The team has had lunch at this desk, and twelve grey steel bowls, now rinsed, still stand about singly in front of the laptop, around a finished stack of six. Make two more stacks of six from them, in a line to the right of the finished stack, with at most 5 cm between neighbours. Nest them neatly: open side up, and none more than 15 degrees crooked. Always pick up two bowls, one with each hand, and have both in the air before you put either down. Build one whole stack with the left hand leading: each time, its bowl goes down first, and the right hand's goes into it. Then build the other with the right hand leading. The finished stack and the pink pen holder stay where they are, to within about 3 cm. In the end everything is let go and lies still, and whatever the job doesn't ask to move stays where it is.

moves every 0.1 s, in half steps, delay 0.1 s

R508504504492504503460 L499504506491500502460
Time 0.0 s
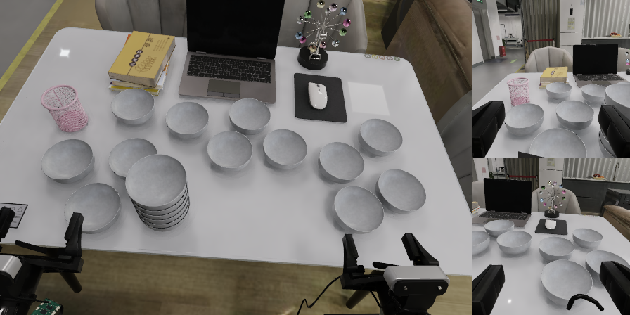C556 R568631299500516599600492501090 L425624304504500600600508496090

R513506507485510504460 L499508511485498504460
R535514519466522511460 L496518528463498508460
R553514530451532515478 L493518543449496512478
R574510544442544527491 L490520563437498516491
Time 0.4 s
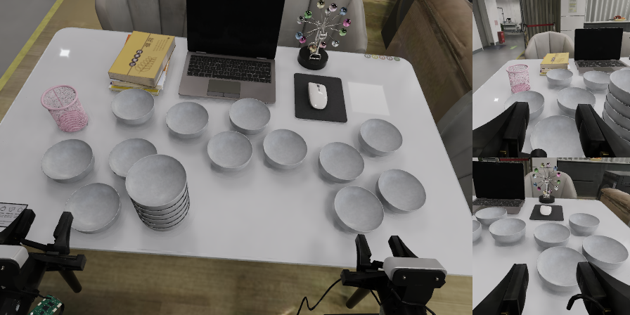C556 R571636300506530595600495495040 L425630307503515599599509495040

R584510554440552534500 L489524577431498518500
R598518566440556541500 L486534594428502518500
R606524572443560544500 L485540605428504518500
R622532580449562545500 L483548619432510517500
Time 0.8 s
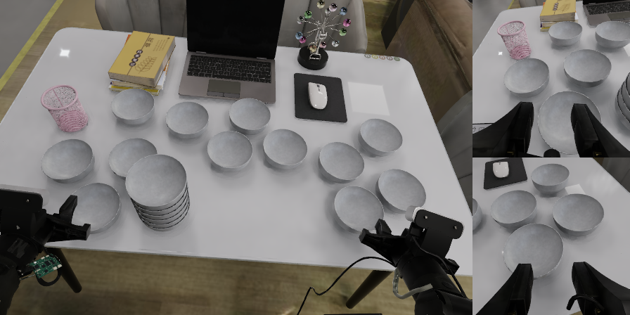C556 R587642309522569568592509461036 L423638320499560580598518488035

R633538587454568548500 L482554630435512514500
R633540584463562541500 L483556632443514511500
R625536581472560539500 L484552631453514508500
R594520556482544526500 L489534597468512504500
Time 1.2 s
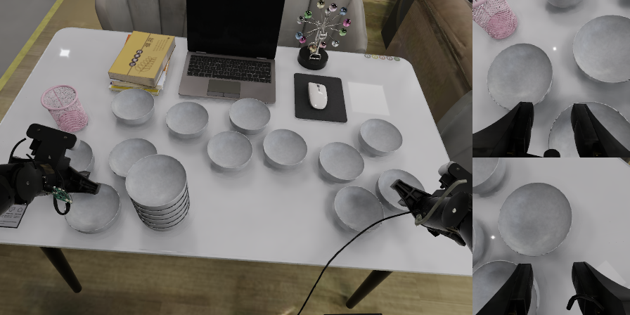C556 R605651322522588542570516430036 L420649340498583556595519475035

R566506537491530517500 L493514566480508503500
R534488514496516508500 L498490530493504500500
R516476501500506503500 L503474510
R505470496 L503468500
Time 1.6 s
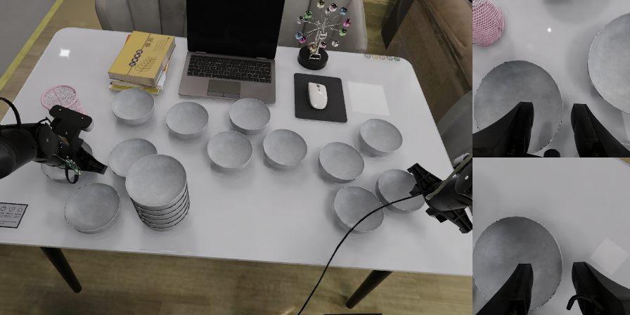C556 R615657329519593532556517419036 L418657351498590544593518468035

R502468496 L503464498
R502468496 L503464498
R502468496 L503464498
R503470498 L502468499
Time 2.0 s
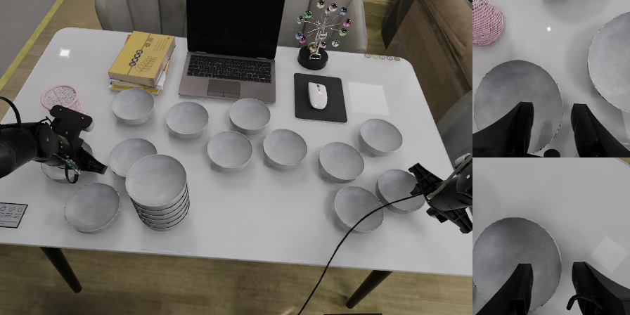C556 R615656328519593532555517418036 L418657350498590544593517468035

R502476499 L503476500
R500486500 L503486500
R500494500 L503494500
hold
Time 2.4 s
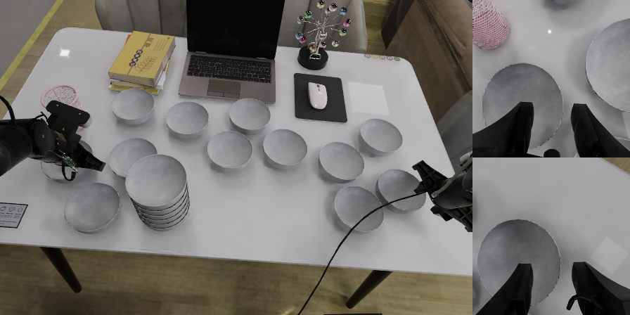C556 R616653328519593532555517418036 L418653350498589545593518468035

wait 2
R503510500 L501510502
R503518500 L504520502
R506542501500502500500 L508544504
R506564501 L510568503
R504568499 L512572499497502500500
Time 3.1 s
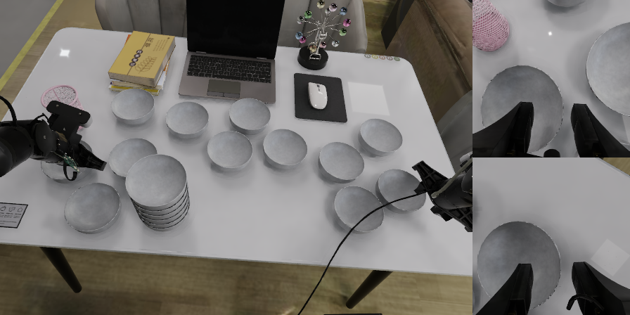C556 R616655328520592533556518419036 L419655351498589546593518469035

R503556498 L508560497
R502534499 L505538496
R502522499 L503524498
R499516498 L504516495
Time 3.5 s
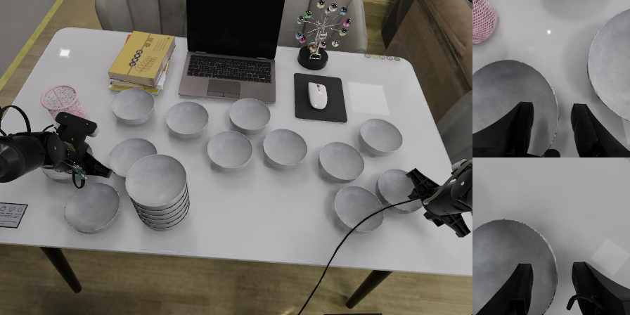C556 R617662328520592533555517418036 L419662351499589546594517469035

R498514497 L504514495
R498514497 L504514495
R498514497 L504514495
R498512497 L504512495
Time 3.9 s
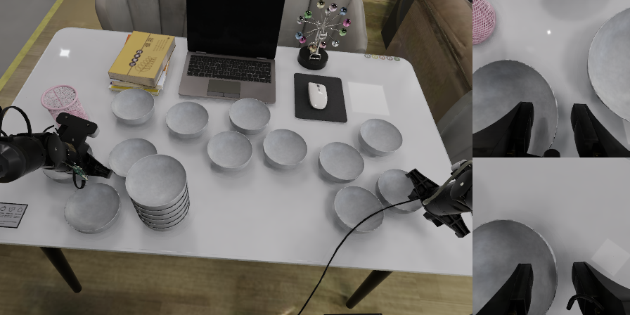C556 R617662328520592533555517418036 L419663351499589546594517469035

R499508498 L502508496
L502504499
hold
hold
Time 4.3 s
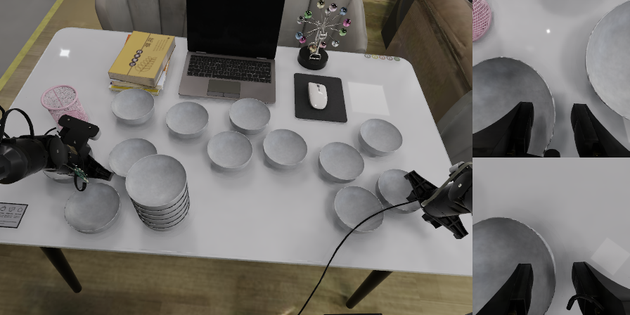C556 R617663328519593533555517418036 L420664351499589545593517468035

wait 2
R500500500498502501465 L500500500498500501465
R500500500498502501465 L500500500498498501465
R500500500500502500480 L498500501500498500481
R500498500500500500495 L498498501500500500494
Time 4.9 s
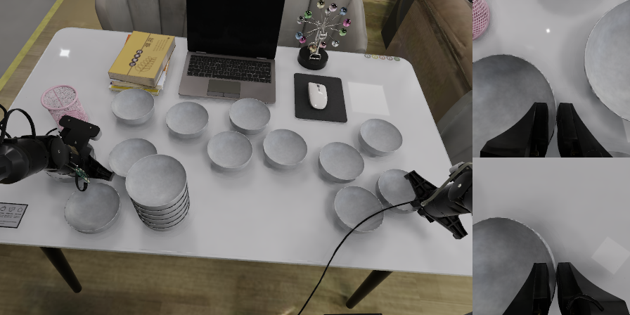C556 R617664328519593532554518418006 L420664351499589545593517468007

R500498500499498498495 L497498500500500500494
R500498500499498498495 L497498500500500500494
R495482506504504502495 L505484504502502499494
R491466515508508504495 L513470507
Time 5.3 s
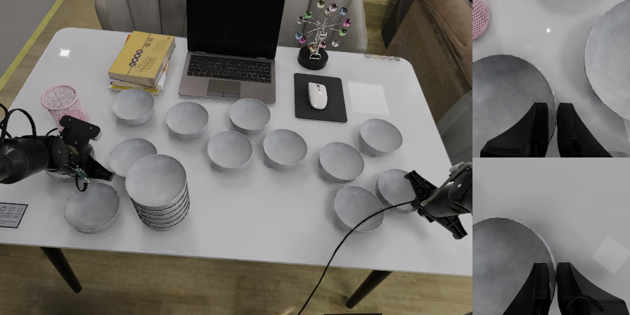C556 R617664328519593532553518417006 L420665351499589545593517468007

R475436524515510506495 L533438513505506496494
R461408535522512509495 L549408521508510494494
R453414531519506505495 L549410521510510493494
R454434523514500505495 L542428515507508492494
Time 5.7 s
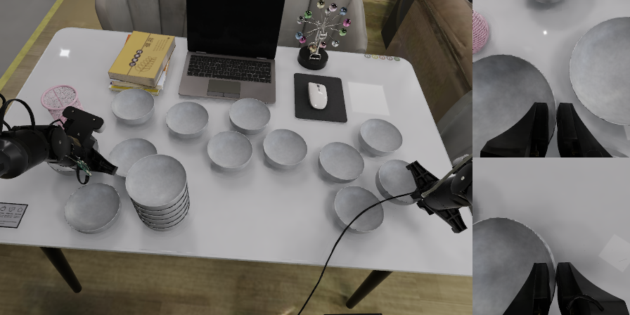C556 R613656331518591536550523416006 L425657352502589546592516465007

R470460513507498502495 L526458508504504495494
R488476507 L515476503
R498482507 L508482504
R500484507506502501495 L505482504
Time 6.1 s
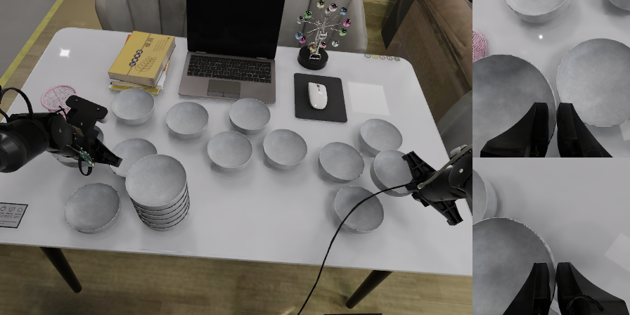C556 R608651332516591538550526417006 L428652353505589546592515462007

R500484507507502500495 L505482506
R500484507507502500495 L505482506
R500488507 L504486505
R502492506 L502490503
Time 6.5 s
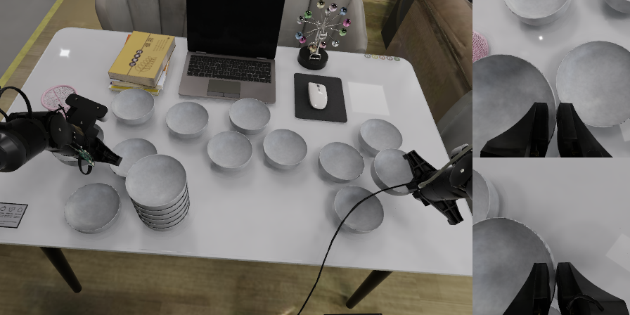C556 R608650333516591539550527418006 L428651354505588547592515463007

R502496506 L501496502
R502496503
hold
hold
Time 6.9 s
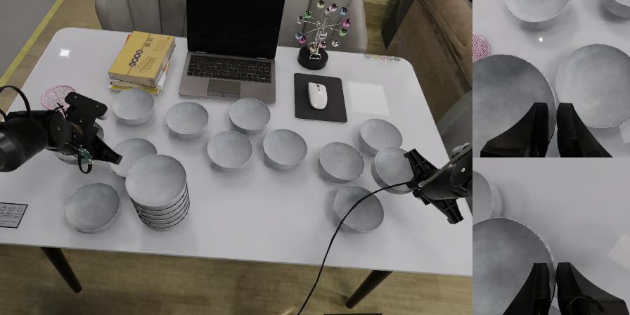C556 R608649333516590540549528418006 L429650354505588547592514463007

hold
hold
hold
R492498499497498500495 L511488501502502499494
R483494501497494500495 L524476505500504497494
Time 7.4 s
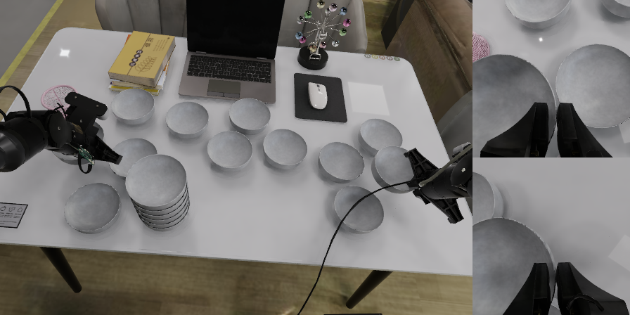C556 R608649333517590541549528418006 L429650354505588547592514463007

R456486501497484500495 L564450504501514494494
R433482501496476498495 L596432504500522490494
R402482497492462496495 L634430498502538493494
R380490494489454496495 L658438492504548499494
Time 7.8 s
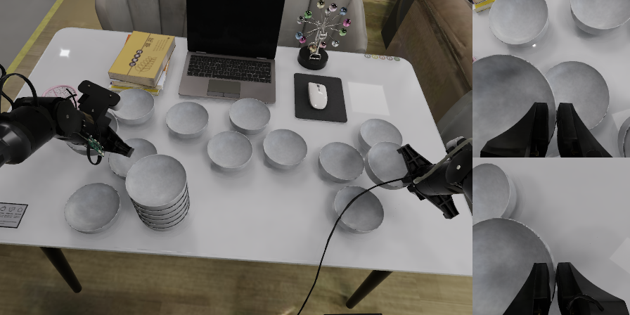C556 R601646335514589543556529422006 L440642355513587548588512454007

R366500487489448496495 L671460480508560507494
R361508483488446497495 L676478470510566513494
R363512479489444496495 L669508454511568517494
R366514480489446496495 L663528443512566519494
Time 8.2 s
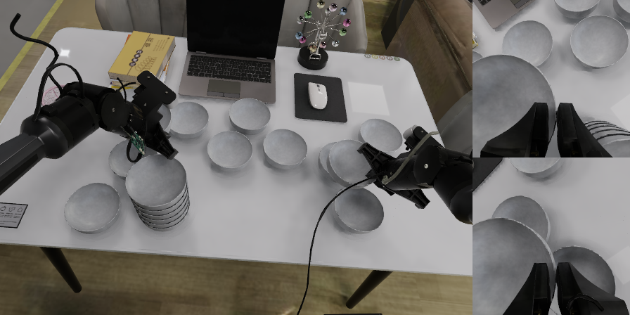C556 R579643335503590544576527440006 L470633352527585545568516429007

R383514479490452497495 L644544425511562517494
R400516481490460497495 L631550414511556514494
R431516482493470498495 L604562392509550511494
R452514484493480498495 L582576377506544511494
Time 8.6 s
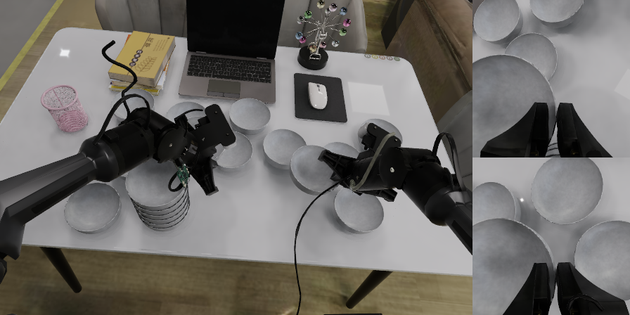C556 R560643334493590543589525461006 L495639338536586537538523410007

R476514485493488498495 L553584386502534509494
R489514489493494498495 L534580403498522504494
R496514488493496498495 L519570433496508501494
R497514490493496498495 L512564453494500499494
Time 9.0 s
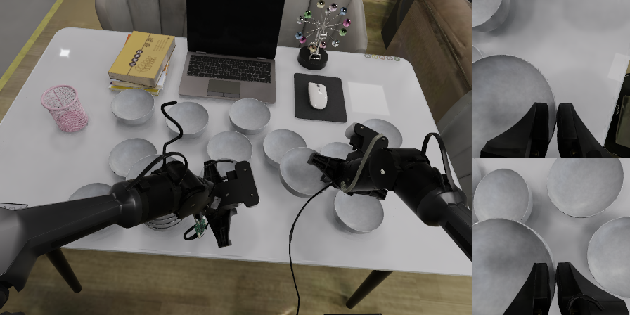C556 R556643333491590542591525466006 L504652319538588529519523405007

R497514490494498499495 L505558471493496500494
R497514490494498499495 L501556479493496500494
R498512491494498499495 L499548486494496502494
R500508493 L497542487494496502494
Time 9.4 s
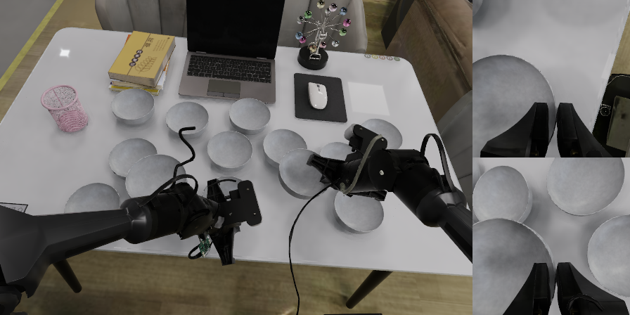C556 R556644333491591541591524467006 L506659314539588526521520404007

R499506496 L495532491494496502494
R500506497 L494528492
R499504498 L494522495
R500504500 L495518496
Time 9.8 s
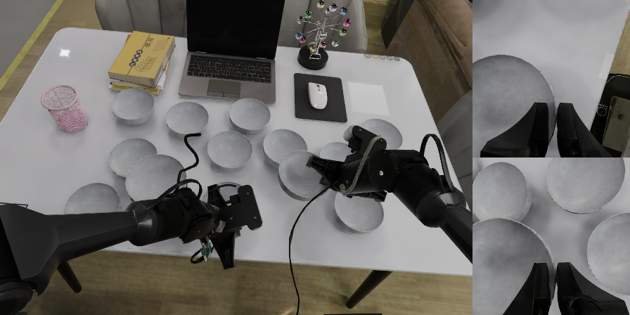C556 R556644332491591540591524467006 L506662313538589525522518404007

L495516496
L494516495
L495514496
L493514498
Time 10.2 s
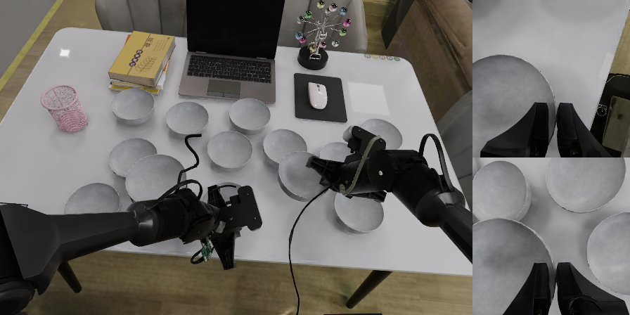C556 R556644332491591540591524467006 L506663312538589525522518404007

L493512498
L496508498
L497504500
hold
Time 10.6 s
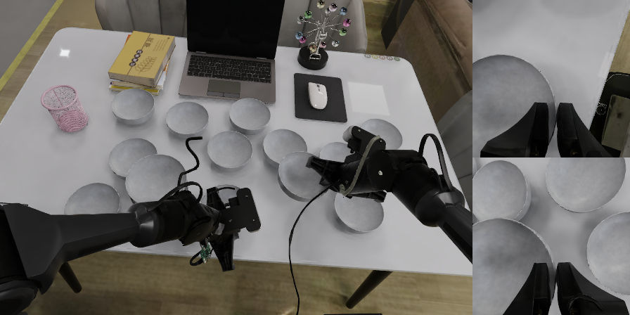C556 R556645332491591540591524467006 L505664312538589525522517404007

hold
hold
L500500500500500500528
L500498500500502500528
R486500498500494500495 L494486495504508502520
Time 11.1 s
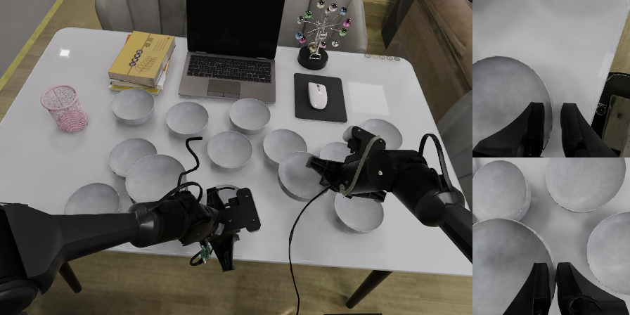C556 R556645332491591540591524467006 L506664312538589525522517404031

R470500498500488500495 L488474491508516504500
R428498495500474500495 L462440476516530508500
R393496492503462500495 L439414464524546512500
R363492489505452504495 L404410448521544511500
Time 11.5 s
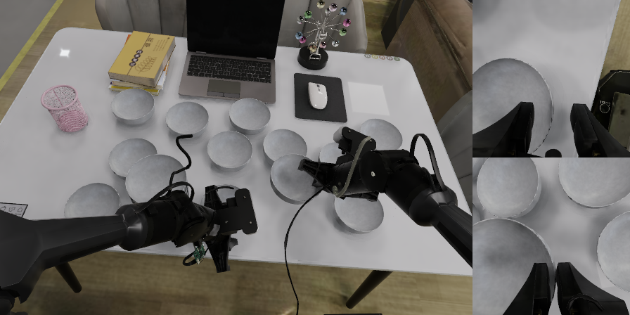C556 R549645331488592538594523475006 L503658310540588526514522403034

R349492490508448504495 L381418440516536511500
R364504494507452502495 L362448442504514505500
R385514498507458500495 L356472444496500501500
R419526499505468496495 L355504465491486502500
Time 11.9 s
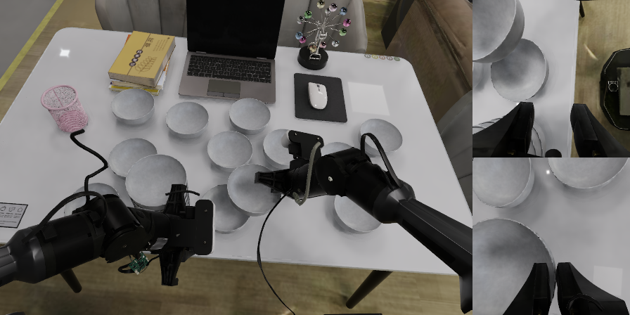C556 R525647328476592532597523505006 L481643301543586528498533405034

R438530502505474494495 L358524483489478506500
R459526506505480494495 L353546515486462511500
R470522508506484495495 L348558539480452513500
R482514509506486495495 L357560550475446510500
